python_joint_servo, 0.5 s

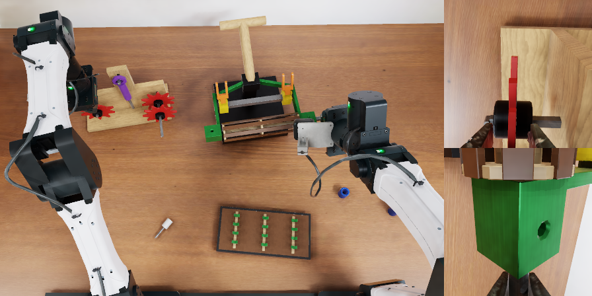R joints 8 85 49 -9 -4 -90, 396 -178 130, 69 17 -70, 70 10 71, 10. L joints 15 138 133 -86 -1 -86, 447 367 107, -1 1 -100, 99 17 0, 20. Camera 25 41 881, 37 2 -93, 0 -100 -2
right.servo_j([0.134, 1.481, 0.859, -0.164, -0.075, -1.569])
right.gripper.move(0.010)
left.servo_j([0.254, 2.401, 2.323, -1.500, -0.012, -1.493])
left.gripper.move(0.020)

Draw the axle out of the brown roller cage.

right.servo_j([0.053, 1.486, 0.865, -0.171, -0.133, -1.627])
right.gripper.move(0.000)
left.servo_j([0.255, 2.323, 2.305, -1.492, 0.002, -1.491])
left.gripper.move(0.060)
